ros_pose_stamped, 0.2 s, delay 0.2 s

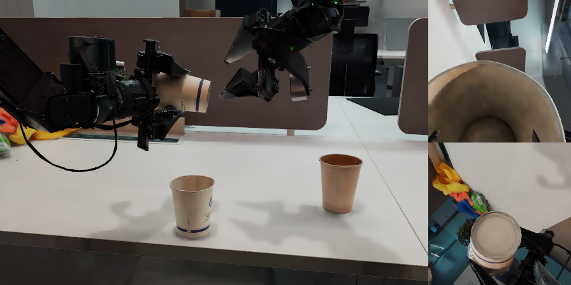R 371 2 251, 39 75 -54, -78 -5 -62, 75. L 388 84 219, 88 -48 -4, -4 -15 99, 62. Camera -325 -90 339, 95 16 -27, 16 -99 0
right_pose: {position: {x: 0.3710, y: 0.0024, z: 0.2512}, orientation: {x: -0.720, y: 0.500, z: 0.063, w: 0.477}}
right_gripper: {position: 0.0746}
left_pose: {position: {x: 0.3882, y: 0.0842, z: 0.2188}, orientation: {x: 0.647, y: 0.318, z: 0.397, w: 0.568}}
left_gripper: {position: 0.0619}

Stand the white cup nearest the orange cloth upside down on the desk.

right_pose: {position: {x: 0.3698, y: 0.0065, z: 0.2553}, orientation: {x: -0.715, y: 0.499, z: 0.075, w: 0.484}}
right_gripper: {position: 0.0738}
left_pose: {position: {x: 0.3888, y: 0.0804, z: 0.2280}, orientation: {x: 0.611, y: 0.343, z: 0.394, w: 0.595}}
left_gripper: {position: 0.0604}
